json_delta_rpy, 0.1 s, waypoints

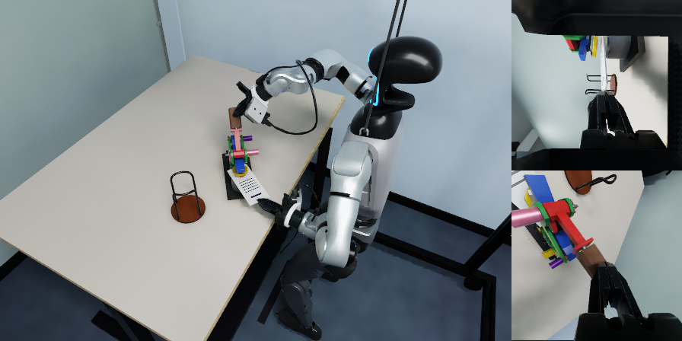R 364 54 235, 63 32 -71, 62 34 71, 0. L 206 178 68, 100 0 0, 0 -2 -100, 2. Camera -94 711 843, 35 -59 -73, -86 -52 1

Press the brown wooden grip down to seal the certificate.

{"right": {"position": {"x": -7.8, "y": 7.5, "z": 6.5}, "rotation": {"roll": 0.9, "pitch": 0.3, "yaw": -0.3}}, "left": {"position": {"x": -0.2, "y": 0.2, "z": 0.1}, "rotation": {"roll": -0.3, "pitch": 0.1, "yaw": 0.6}, "grip": 0.00}}
